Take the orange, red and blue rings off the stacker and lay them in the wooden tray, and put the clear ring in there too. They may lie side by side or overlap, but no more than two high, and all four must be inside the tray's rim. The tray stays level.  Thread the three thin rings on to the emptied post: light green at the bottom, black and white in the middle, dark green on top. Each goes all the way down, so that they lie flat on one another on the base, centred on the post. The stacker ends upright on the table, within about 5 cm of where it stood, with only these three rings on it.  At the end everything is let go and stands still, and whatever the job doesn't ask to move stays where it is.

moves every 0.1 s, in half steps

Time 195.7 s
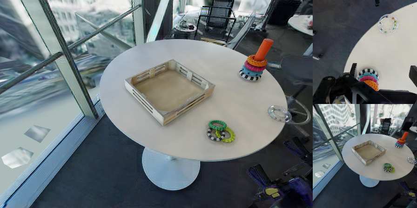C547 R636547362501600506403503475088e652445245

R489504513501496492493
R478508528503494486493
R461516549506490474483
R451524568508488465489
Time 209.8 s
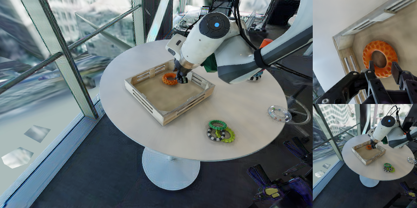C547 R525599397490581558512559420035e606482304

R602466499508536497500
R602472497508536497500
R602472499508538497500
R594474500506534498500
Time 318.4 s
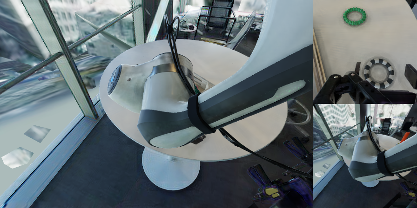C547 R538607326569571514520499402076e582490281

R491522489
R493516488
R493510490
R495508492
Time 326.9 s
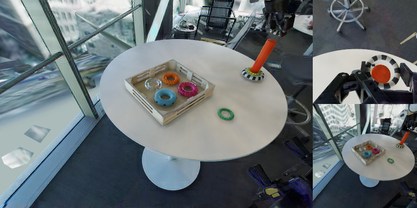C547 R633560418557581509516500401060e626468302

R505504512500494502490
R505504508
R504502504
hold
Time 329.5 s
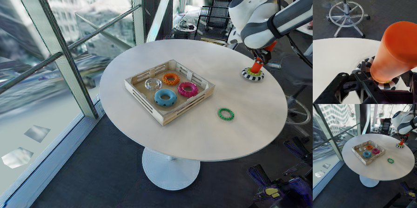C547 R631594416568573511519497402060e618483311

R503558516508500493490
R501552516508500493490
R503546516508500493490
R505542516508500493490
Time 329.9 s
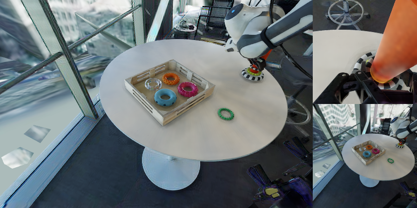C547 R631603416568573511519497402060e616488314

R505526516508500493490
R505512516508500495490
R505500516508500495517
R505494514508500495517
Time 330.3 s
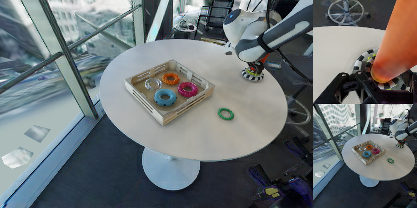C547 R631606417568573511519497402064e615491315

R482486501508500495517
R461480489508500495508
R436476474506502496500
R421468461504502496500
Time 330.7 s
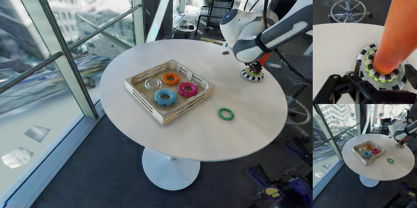C547 R626606416568572513520499402077e614490314

R426470439502506494500
R434472422502510496500
R445478408502514496500
R466484418500512498500
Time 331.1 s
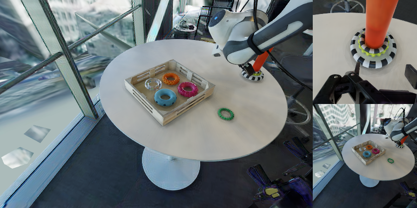C547 R614604409569571513518500402077e609489311

R466486416498514498500
R460486413498516500500
R458486415498516500500
R451486407500516498500
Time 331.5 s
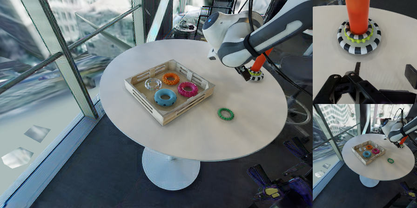C547 R607605400570571509513500401077e607487308

R449486401500516498500
R449486395500516498500
R466484416500512498500
R468484418500512498500
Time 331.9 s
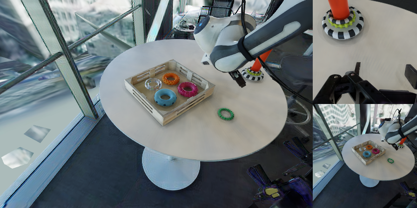C547 R599605390570571506508500400077e604486304

R466484414500514498500
R459484405500516498500
R470482420500512498500
R468482418500512498500
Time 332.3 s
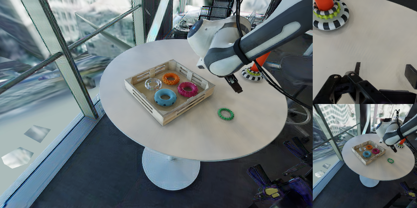C547 R592606381570571503504500400077e602485302

R466482414500514498500
R459484405500516498500
R471482422500512498500
R468482420500512496500
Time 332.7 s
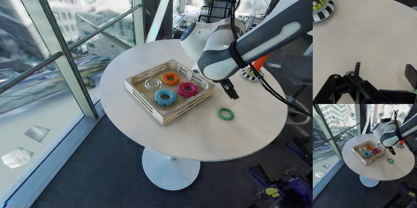C547 R585606371570572499499500400077e599484299

R466482414500512496500
R459484407500514496500
R471482424500512496500
R473482426500512496500
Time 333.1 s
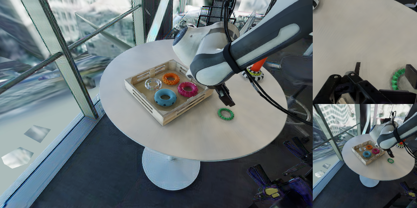C547 R578607362570571496495499400077e597484297

R475482430500512498500
R477482431500512498500
R480480437502510496500
R484480443502510496500
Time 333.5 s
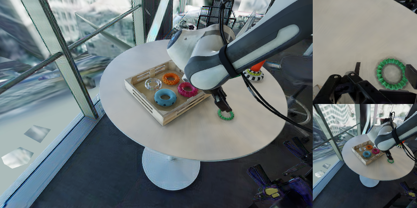C547 R573607355569572494492499400077e596484295

R493480452502508496500
R497486462500508496500
R504492470500506496500
R506496474500506496500
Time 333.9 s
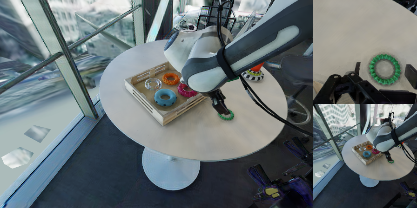C547 R571607352569572493490499400077e595484294

R506502474500506496500
R504506474500506496500
R502510474500506496500
R502510476500504496500
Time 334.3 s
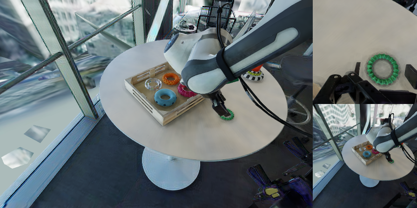C547 R571609351569572492489499401077e595484294

R503506480
R501502482
R501498484
R501496486
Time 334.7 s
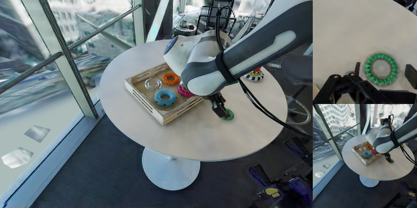C547 R571610350570571492489499401077e594485295

R501496486
R503496488
R505496492
R506496496
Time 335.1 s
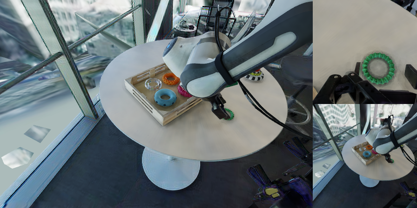C547 R571610348570571491488499401077e594485294

R504494498
R502496500
R502496500
R500496500
R500496500
R500496500
R500496500
hold
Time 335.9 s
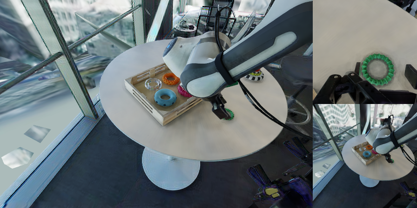C547 R571609348570570491488499401077e594485294

hold
hold
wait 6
R508508505
R519514511
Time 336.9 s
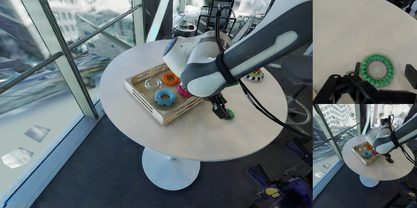C547 R572609348571570491488499401077e594485294

R519524513
R517530515
R509536515
R503542516
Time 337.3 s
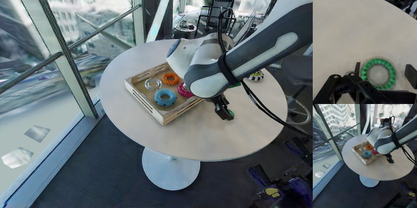C547 R575611348571570489487498401077e595485295

R499538516
R497534518
R497530518504498502493
R495526518504498502493
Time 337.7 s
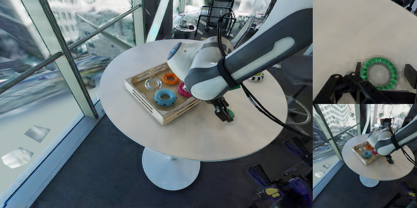C547 R575613348570570489487498401072e594486295

R495524518504498502494
R495524518
R497526518504498500495
R497526518
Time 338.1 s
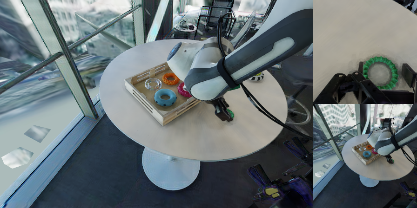C547 R575613348570570489487498401066e594486295

R497526518504498500488
R495528516504498500491
R495528514502498500481
R497530514502498500485
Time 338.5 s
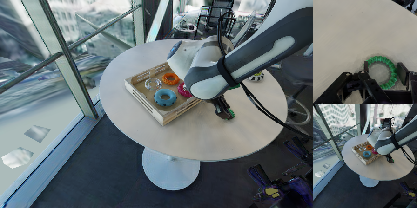C547 R575613349570570490486499401048e594485295

R497508510502498500491
R498484502
R516450523502496502500
R533416542502496504500
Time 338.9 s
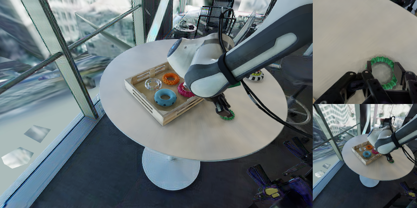C547 R575610350570571490486500401043e596484295

R555390564500496506500
R572378581500496506500
R582376589500496506500
R584382586500494506500
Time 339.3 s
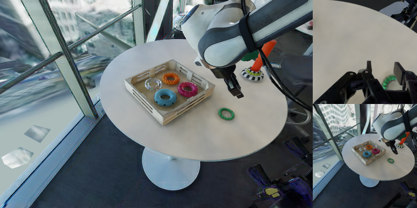C547 R584592361567574489484500401043e604474294

R580386585500492504500
R576390581500492504500
R574390581500492504500
R572390585500492504500
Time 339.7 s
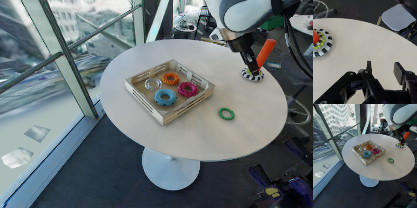C547 R595576372563577489484499401043e612467292

R577396595500492504500
R579402603502492504500
R575426601502492502500
R569448595500492500500
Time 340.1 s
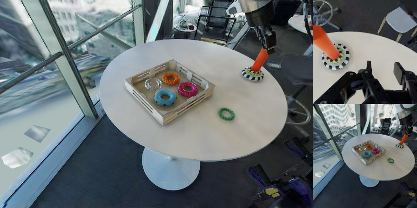C547 R607562385560580490484500401043e619464292

R562466590500492498500
R541480571500492496500
R541492575500492496500
R544500585500492498500
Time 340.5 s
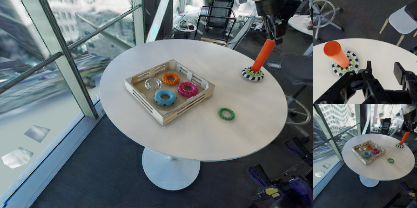C547 R615557392558581490485499401043e622464295

R555506596500492498500
R544508587502494498500
R544514591502494498500
R538516588502492498500
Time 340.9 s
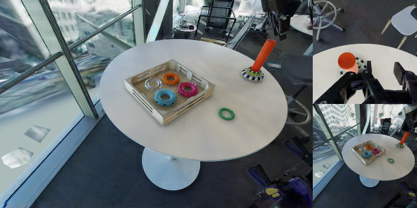C547 R623557400557581490484499401043e623467299

R536516586502492500500
R532516582502492500500
R527514574502492500500
R521516565502492500500
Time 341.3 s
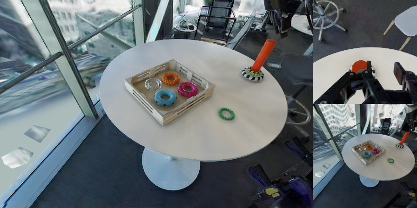C547 R629558407557582490484499401043e624470303

R514518557502492498500
R510518553500492498500
R507518550500492498500
R507518550500494500500
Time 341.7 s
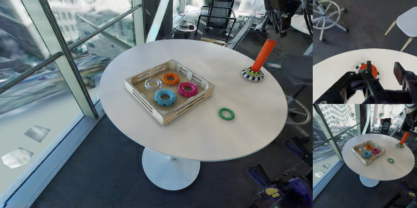C547 R631559410557582491485499401043e624472305

R509518547502494500500
R509516545
R505516540500494500500
R500514536500494500500
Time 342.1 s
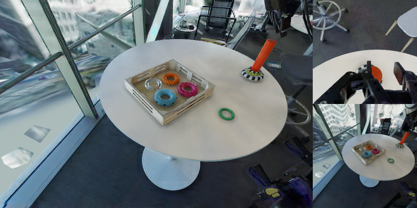C547 R633559412557582491485500401043e624473306

R498514532500494500500
R496512530500494500500
R496512528500494500500
R498512528500494500500
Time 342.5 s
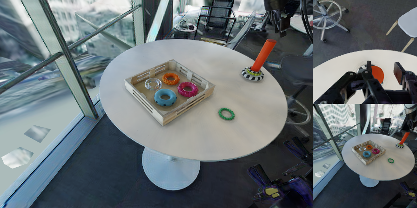C547 R632560413557582491486499401043e624474307

R498512526
R497510520
R499504512
R498500506
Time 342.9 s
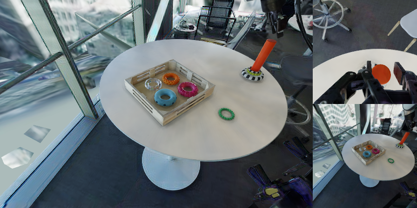C547 R632561416557582492488499401043e624477309

R500496500
R500496498
R500496496
R500498496
R502498494
R486492477
R471484462500502498500
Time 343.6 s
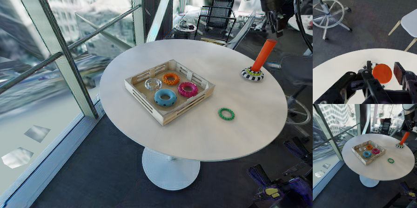C547 R632561417557582493488500401043e623477309

R454482439500502496509
R438480418500504494509
R433480404500506494506
R435482396499508492505
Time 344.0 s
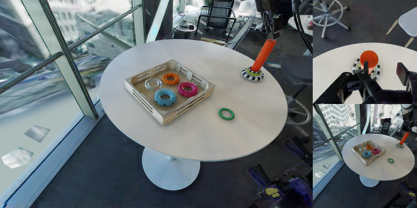C547 R622560410558581493488499401053e621474305

R441486396499508492506
R445488396499508492500
R466490420502508494500
R466498420502508494505
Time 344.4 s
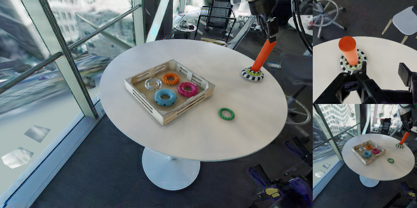C547 R613559399559580491487499401059e618470300

R464504418501508492505
R456510409501508492500
R465506424501508492500
R465514424501508492500
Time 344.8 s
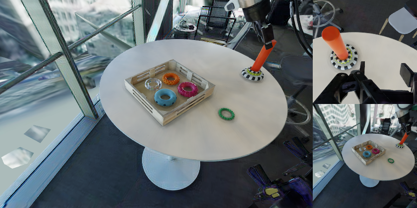C547 R606562391561579490485499401063e616468297

R465522422501508492500
R460530417501508492500
R471520432502508494500
R471528434502508494506
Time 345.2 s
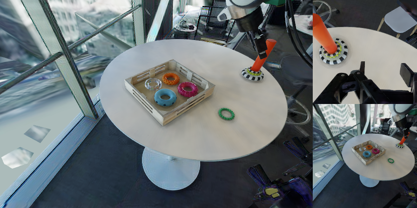C547 R599567382562578488484498401064e614468295

R470536436502508494506
R465548430501508492500
R474538446503506492500
R470546448503506492500
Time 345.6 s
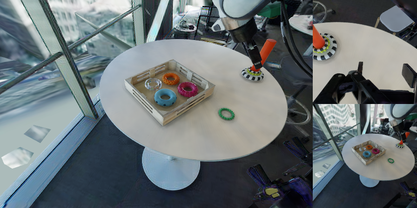C547 R595573375563576486482497402069e612469294

R466552448504506494500
R462562444504506494500
R471550456504506494500
R469552456506506494505
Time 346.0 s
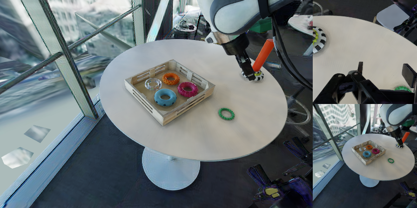C547 R589580368564575485480497402070e608471294

R465556452506506494505
R460562447504506494500
R471548456504506494500
R469552456504506494500
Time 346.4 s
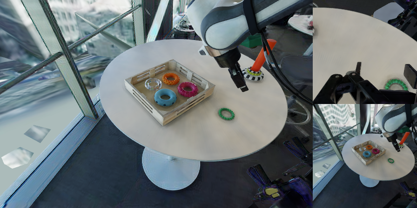C547 R584588361565574483479497402074e605474295

R465556454506506494500
R458562449506506494500
R467548460506504494500
R467548460504504494500
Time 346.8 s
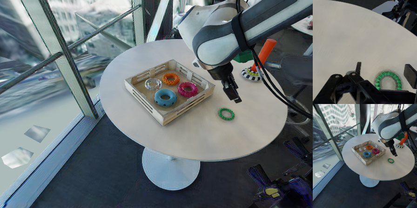C547 R579596355566573483478497403074e601478295

R469544464504506494500
R470544466504506494500
R470540470506506494500
R474536474506506494500
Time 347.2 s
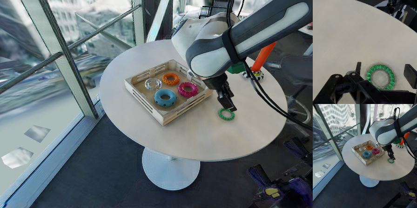C547 R575602350567572481476497403074e598481295

R479532481506504496505
R485528489506504496505
R489526493506504496500
R492524495506504498500
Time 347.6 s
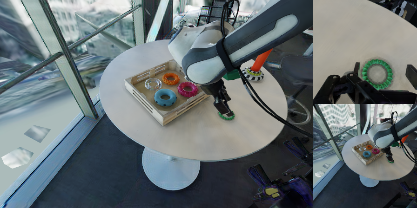C547 R574606348568571481476497403079e596484296

R494524494504504498500
R494522494504504498500
R494520494504504496500
R494514494506504496500
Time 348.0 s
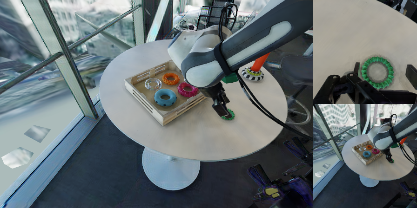C547 R573609348568571481476497403079e596485296

R494510494506502498500
R494506494506502498500
R494502494506502498500
R496502494506502496500
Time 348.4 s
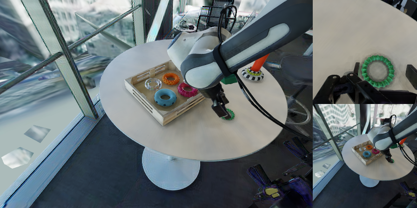C547 R573610348568571481476497403079e595486297

R496502494506502496500
R498500496
hold
hold
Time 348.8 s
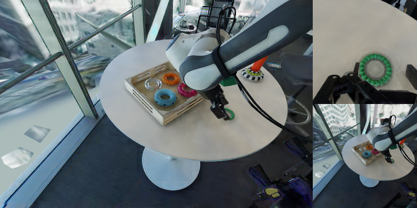C547 R572610347568571482474499403079e595486296

R504498504
R506498504
R504498504
R504498504
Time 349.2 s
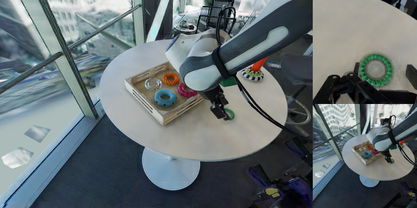C547 R572610347568571482475500403079e595486296

R504498502
hold
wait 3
R506504506
R511510511
